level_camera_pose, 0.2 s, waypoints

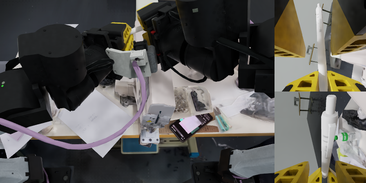R 22 256 307, -51 36 78, 28 93 -24, 34. L -16 271 303, 51 9 85, 24 94 -25, 10. Camera 706, 2 85 52, 100 -2 0
R505564327449536578528593476034 L496568326551509585524594475010

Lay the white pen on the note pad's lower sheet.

R506564326449537577530592476035 L495567326550509586525594475004
